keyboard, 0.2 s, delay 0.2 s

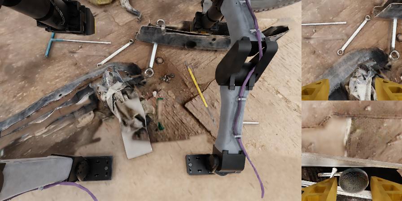R 237 507 536, -9 93 37, 99 11 -3, 34. L -190 291 316, 5 85 53, 100 -1 -9, 49. Camera 584, 2 94 33, 100 -2 0

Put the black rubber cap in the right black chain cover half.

R> d1 x4
